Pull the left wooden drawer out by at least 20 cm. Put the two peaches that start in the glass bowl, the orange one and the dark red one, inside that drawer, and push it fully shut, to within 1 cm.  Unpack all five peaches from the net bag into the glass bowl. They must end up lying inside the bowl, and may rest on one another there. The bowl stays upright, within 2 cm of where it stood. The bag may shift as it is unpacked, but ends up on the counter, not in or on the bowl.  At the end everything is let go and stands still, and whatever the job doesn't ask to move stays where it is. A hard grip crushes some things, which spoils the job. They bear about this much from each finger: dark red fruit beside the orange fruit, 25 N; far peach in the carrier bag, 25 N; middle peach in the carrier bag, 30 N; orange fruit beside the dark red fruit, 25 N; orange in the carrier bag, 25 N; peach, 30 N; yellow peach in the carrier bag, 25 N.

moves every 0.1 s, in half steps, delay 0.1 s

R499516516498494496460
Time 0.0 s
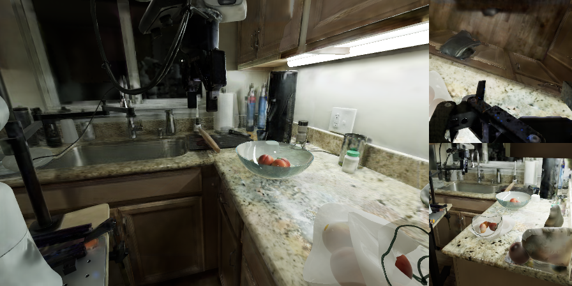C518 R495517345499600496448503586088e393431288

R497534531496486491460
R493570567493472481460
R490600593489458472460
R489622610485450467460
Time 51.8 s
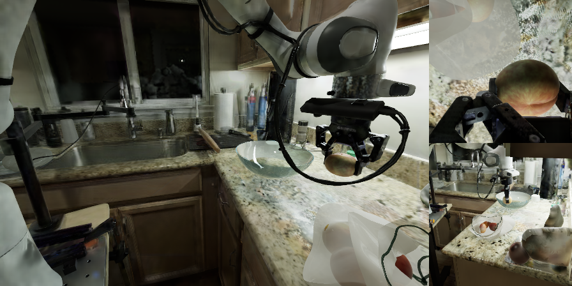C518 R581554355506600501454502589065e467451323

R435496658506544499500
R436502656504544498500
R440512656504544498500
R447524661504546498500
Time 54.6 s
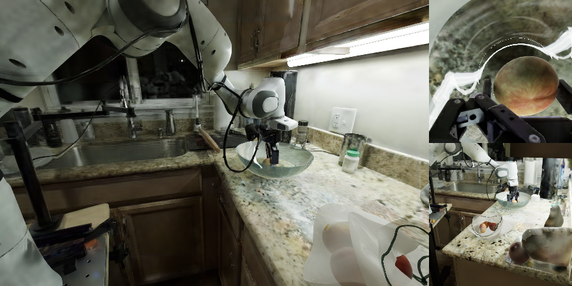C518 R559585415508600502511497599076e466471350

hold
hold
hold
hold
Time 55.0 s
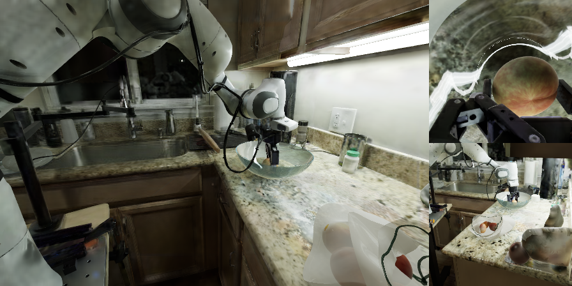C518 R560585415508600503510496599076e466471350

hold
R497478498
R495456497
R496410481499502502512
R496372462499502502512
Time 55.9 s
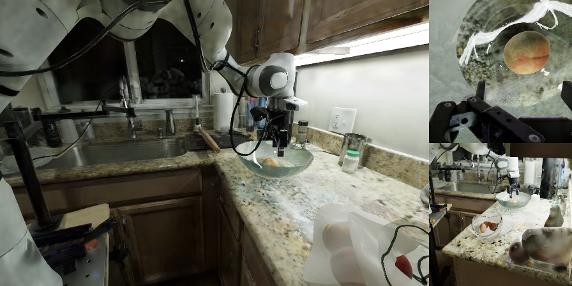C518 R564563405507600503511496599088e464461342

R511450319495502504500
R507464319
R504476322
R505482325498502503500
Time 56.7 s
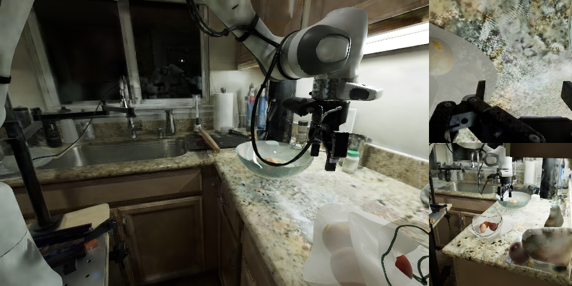C518 R575556356503600500512499599088e464450325

R512518337501502503500
R514524341
R517538347501502503500
R521552352
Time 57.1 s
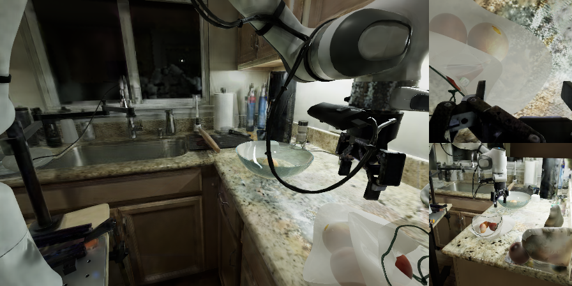C518 R578558331501600501513499599088e467449318

R519558381499502502500
R518556412
R519538452
R519520481496502495500
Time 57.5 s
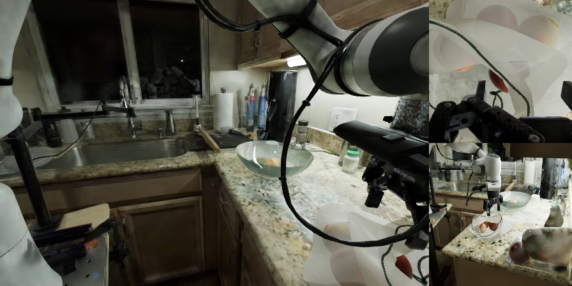C518 R579566312497600501514499599088e471452313

R518508497497502493500
R516502501497502493500
R514502500497502493500
R512504500497502493500
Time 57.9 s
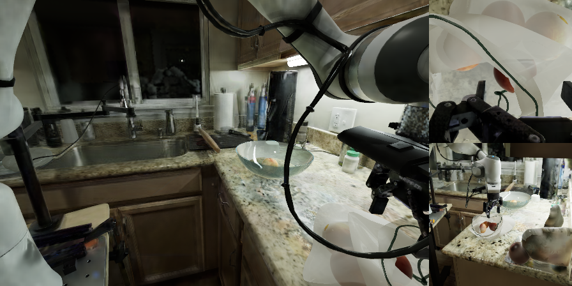C518 R580567311498600501513499599088e472453313

R508504498
R504504498
R500504496
R496502495
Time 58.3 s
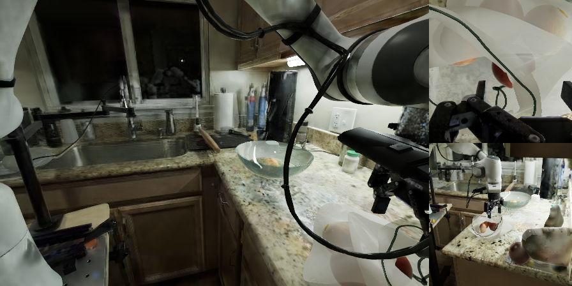C518 R582567312500600500513500599088e472453313

R495500497
R495498497
R496498500
R496498500
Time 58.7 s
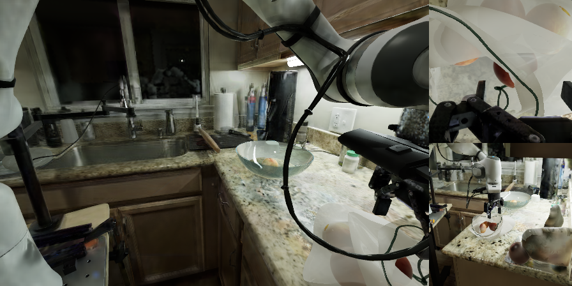C518 R582567311500600500514500599088e472453314

R496498500
R496498500
R497496501
R497496501
R497496501
R504520500500498496500
R513544501501496491500
R511576502502494494500
R507604504502494497500
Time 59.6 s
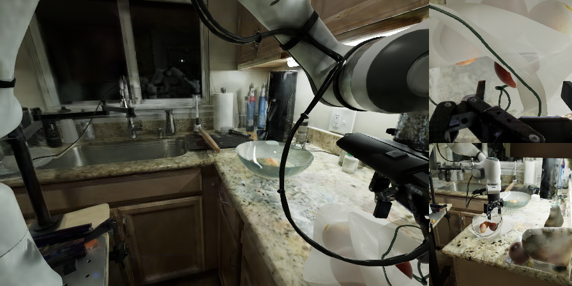C518 R583571311503600499514500599088e473455314

R507610504503494499500
R509604501
R512572500
R514542500
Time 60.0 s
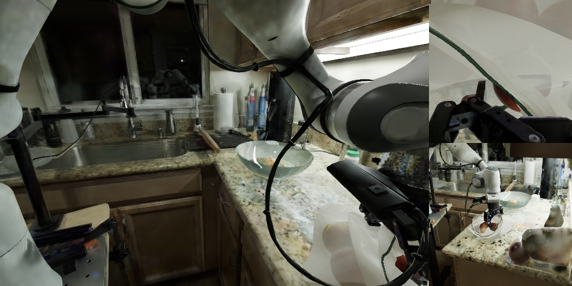C518 R582583311504600498514501599088e476458315

R512520500504496500479
R511508502505496503479
R508506503505496503481
R505508503506496506492
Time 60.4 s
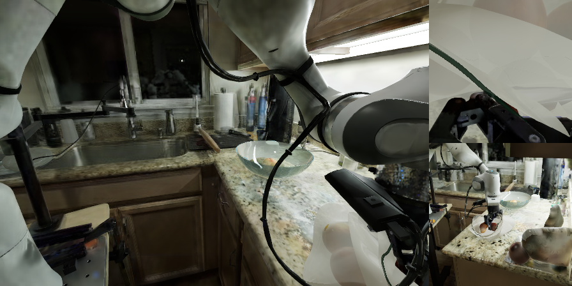C518 R581586311503600498514502599072e477460316

R503508502506496506500
R503508502506496506500
R492488502504496512500
R483468501505496518500
R483422501504496517500
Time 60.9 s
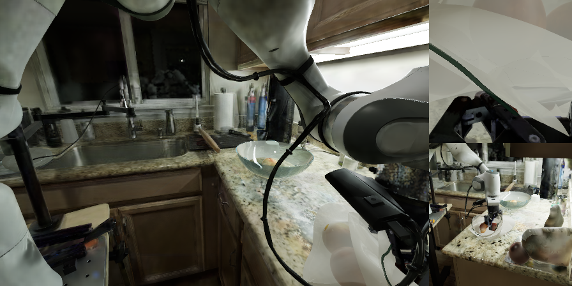C518 R580586311501600498514501599067e476459315

R489376498504496512500
R496342495502496508500
R496324495501498506500
R503350495500498500500
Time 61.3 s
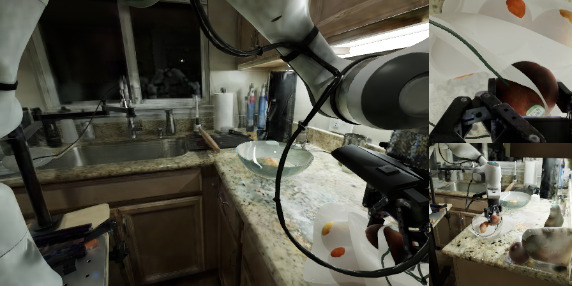C518 R580572312498600500513500599067e473455314

R509386496500498496500
R507436497
R502474497
R496494495
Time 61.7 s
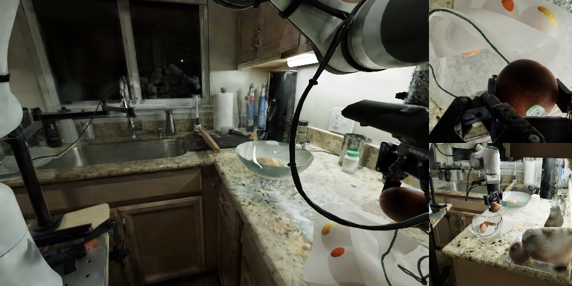C518 R582555312502600502512498599067e467448312

R496500495497500505500
R496500495497500505500
R496498495497500505500
R500498496
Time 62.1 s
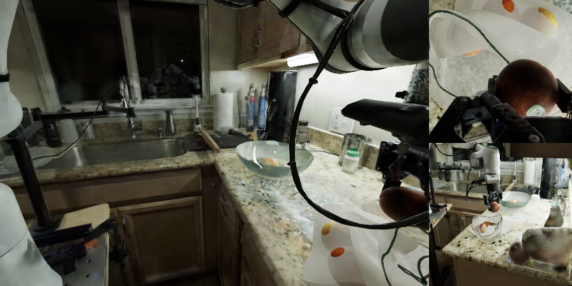C518 R581555312501600501512499599067e467448312

R504496498
R506496499
R507498500
R507500500
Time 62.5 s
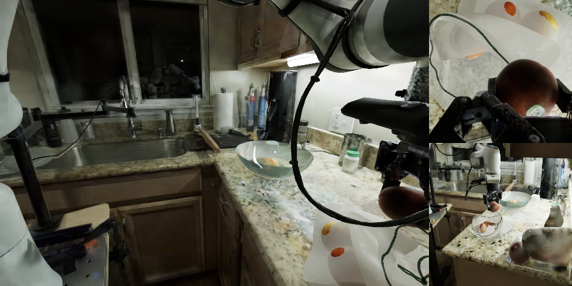C518 R581554311500600500512500599067e467448312

R506504499
R504504498
R504504498
hold
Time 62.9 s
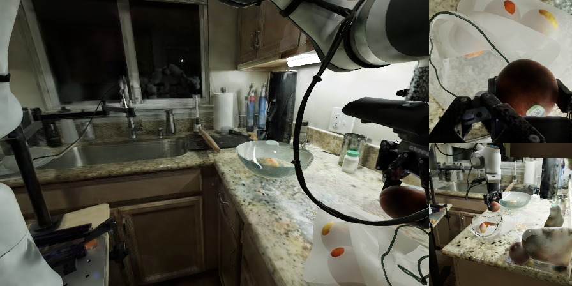C518 R581554312500600500512500599067e468449312

hold
hold
hold
hold
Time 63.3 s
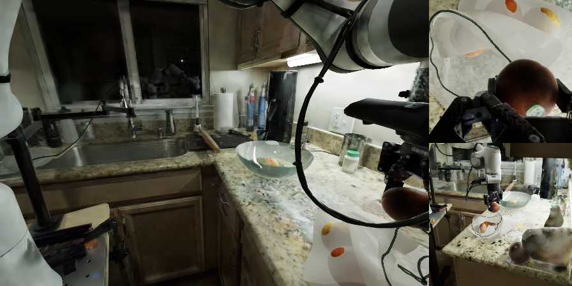C518 R582554311500600500513500599067e468449312

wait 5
R489498524500492500500
R481496548500484500500
R463492595498470499500
R446488632497458498500
R431486660497450498500
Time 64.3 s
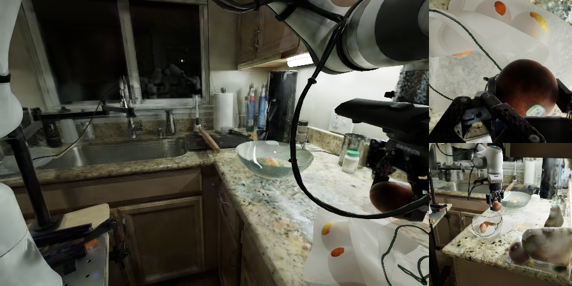C518 R580555319499600500505500600067e467449313

R420488670497446498500
R418490666496444495500
R420494658496444495500
R424498653497444493500
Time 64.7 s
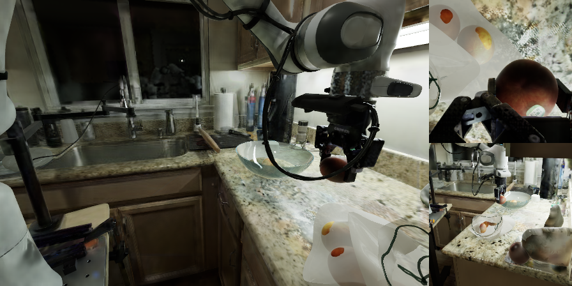C518 R571553346499600498480502598067e463447319

R429502652499444494500
R432510651499444494500
R434516652499444494500
R438532653498444492500
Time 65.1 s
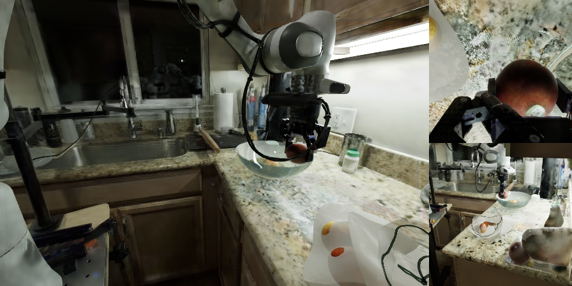C518 R559554374500600496452503588067e459446326

R442548653498444492500
R460574633499448490500
R476594615501454491500
R500610571501468491500
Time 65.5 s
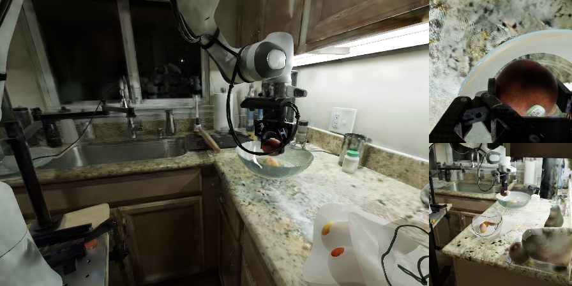C518 R550559394503600496434505575067e458448331

R517618537502480494500
R523602512502488494500
R523582505502492494500
R519548503502494494500
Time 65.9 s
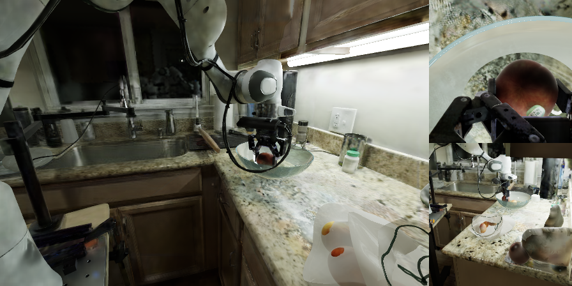C518 R549576400504600496427505569067e462455337

R516522505502494494500
R512508503500494496500
R511502502500494496500
R507504500499494497500
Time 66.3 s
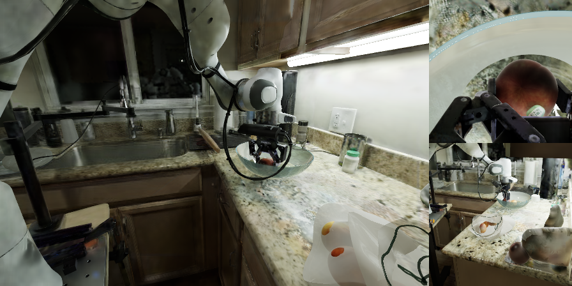C518 R550578400504600497427506568067e464457338

R504506498
R502506497498494499510
R500508496497494501510
R500508496497494501508
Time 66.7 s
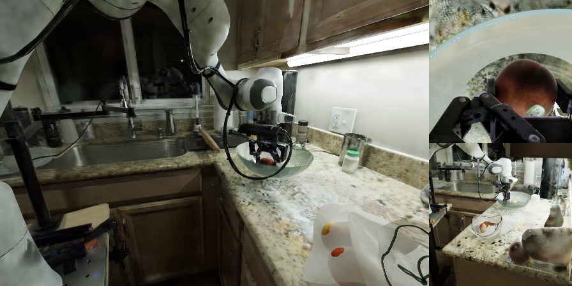C518 R550578400504600497427506568078e464457338

R500508496
R500510496
R500510496
R500510496
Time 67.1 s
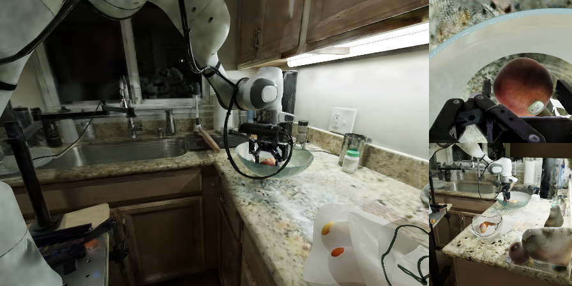C518 R550578400504600496426506567078e464457338

R499508497
R500504500
hold
R500498504
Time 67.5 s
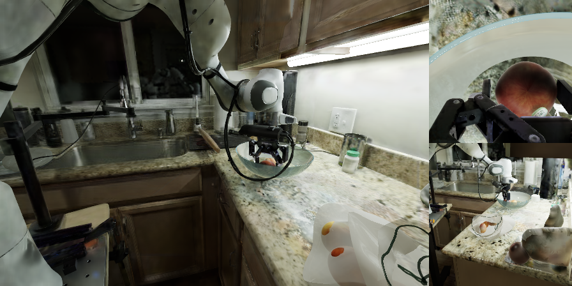C518 R550580399504600495425506566078e464457338

R500498504
hold
hold
hold
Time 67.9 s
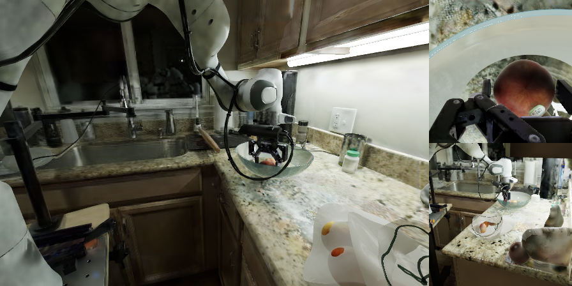C518 R550579399504600495425506566078e463457338

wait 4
R497476501
R496450502
R497410475502496501510
R498378444502492501510
R501380391502482504508
R504398346504476505500
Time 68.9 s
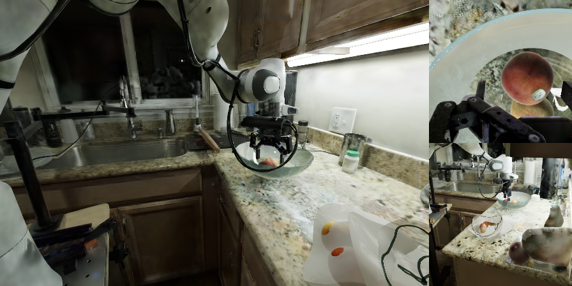C518 R553570397505600495424507564088e462454336

R500432315503474507500
R496458303505472508500
R489476305505470508500
R486484313506470506500
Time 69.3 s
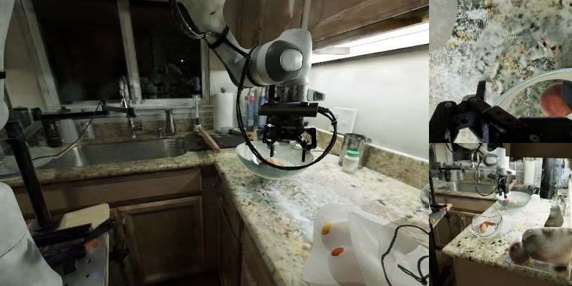C518 R558559372504600495416506554088e458445324

R489492320507470504500
R493496325508470503500
R498504328509470501500
R502512330510468499500
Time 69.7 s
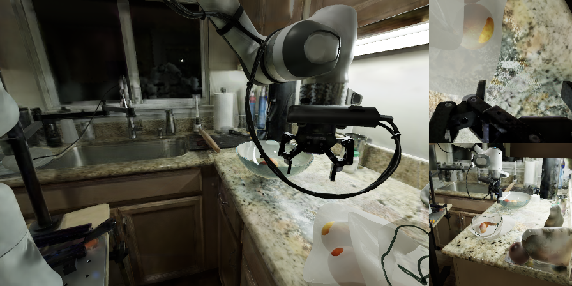C518 R560559343500600496409502542088e457441315

R504526334508468498500
R505536337508470498500
R504540372508474498500
R504542405507480497500
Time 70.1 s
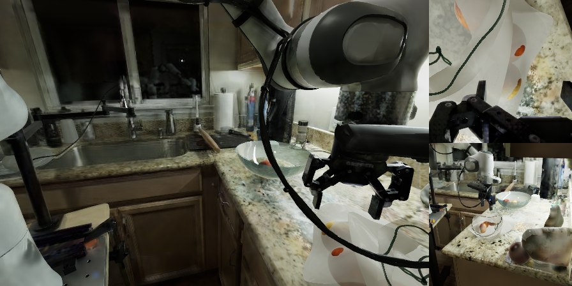C518 R562562316499600498404499528088e458441308

R503532454507486497500
R503522488505492496500
R501510506505496496500
R501504510505498496500
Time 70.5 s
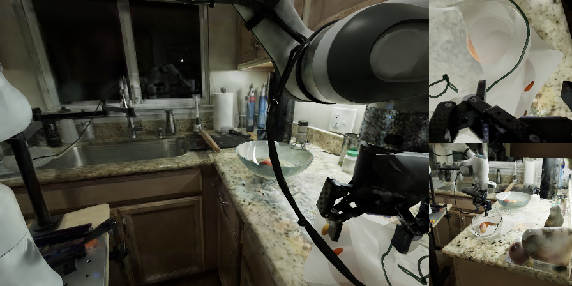C518 R562566306498600498402498522088e460442305

R501502510505498496500
R501502510505498496500
R500502507
hold
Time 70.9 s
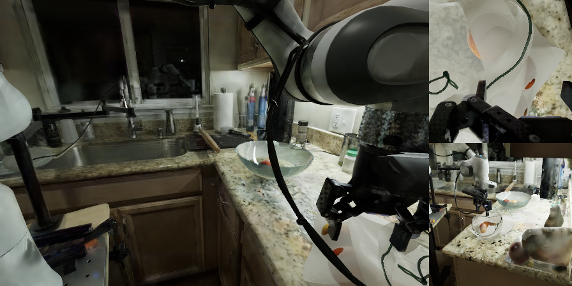C518 R563567307499600500402499521088e460442305

hold
R497498498
R497496498
R497496498
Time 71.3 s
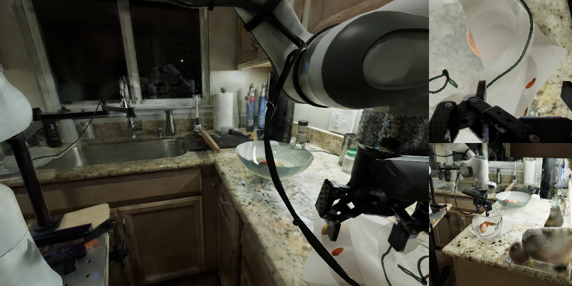C518 R563567307499600500402499521088e460442305

R497496501
R497496501
R497496501
R497496501
R498496499
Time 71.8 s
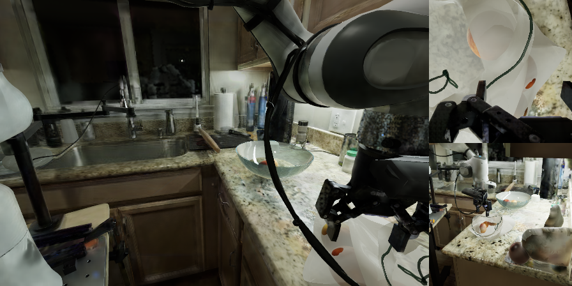C518 R563567307499600501402499521088e460442305

hold
hold
hold
hold
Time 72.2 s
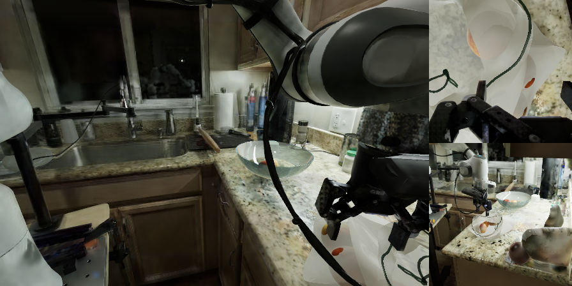C518 R563567307500600501402499521088e459441305

hold
R510516504499504494500
R519530507499508490500
R519556512501510491500
R515578514500512496500
R514594511498510499500
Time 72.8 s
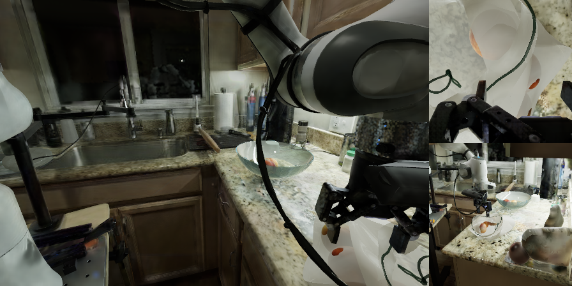C518 R563571308504600501403503523088e461443305

R513602509498506499500
R515592507
R513580506
R514554504
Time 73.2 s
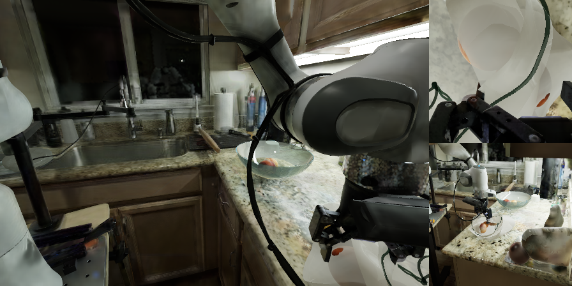C518 R563583308504600501403503524088e466446306

R514532504
R512518503499504502481
R510510504498504503481
R508510505500504504484
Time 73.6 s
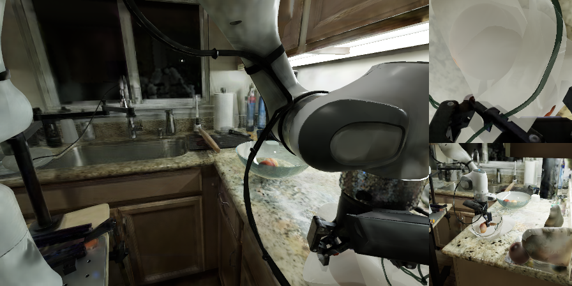C518 R563586308504600501403503524075e468448306

R507510504498504506494
R502512504498504506500
R502514504498504506500
R498494506499504513500
R494476510498504518500
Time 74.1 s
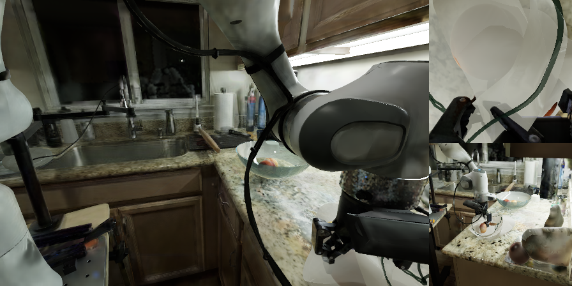C518 R563586308503600501403503524069e468448306

R496430510498504518500
R504386509497504512500
R507348507497502505500
R506328502
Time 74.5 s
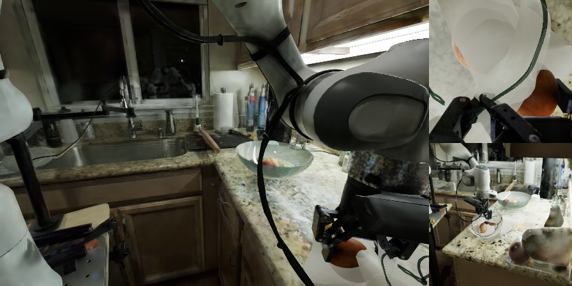C518 R562578310497600502403496525069e465446306

R508352498494502498500
R513386494494504494500
R510436492493504496500
R505474492493504500500
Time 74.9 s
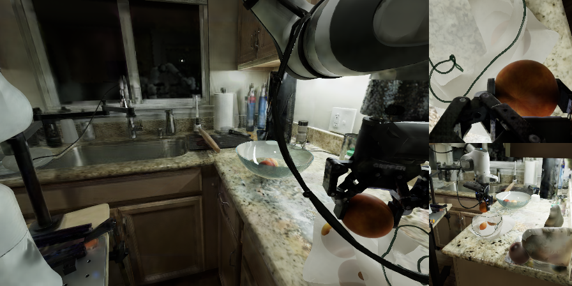C518 R564556311500600503403500524069e457440305

R501496491493504503500
R499502490492504505500
R499502490492504505500
R501500491493504503500
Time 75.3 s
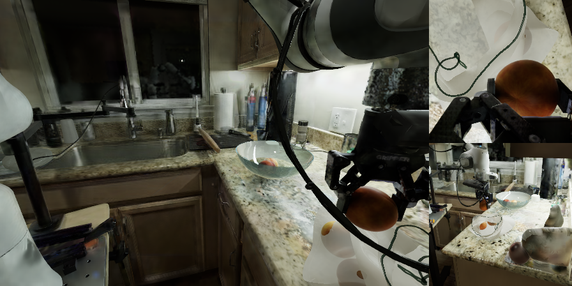C518 R565555311501600503403500525069e455439305

R503500495495502504500
R506498499
R506498502
R509500501
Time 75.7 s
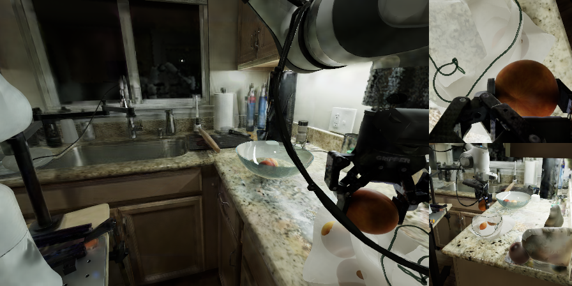C518 R564554310499600501403499526069e455439305

R509502501
R506504499
R503504499
hold
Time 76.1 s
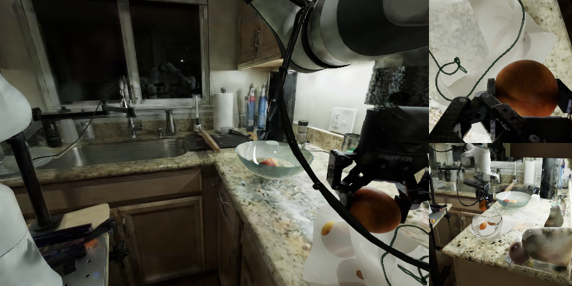C518 R565554310499600500403499526069e456439305

hold
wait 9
R498496525501500498500
R499494547502502497500
R499492599506504494500
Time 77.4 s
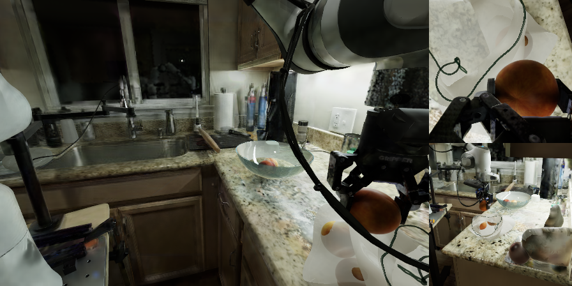C518 R565555311499600500403499526069e456439306

R500490640510506492500
R501490669512508489500
R502490682513510487500
R503494680515510488500
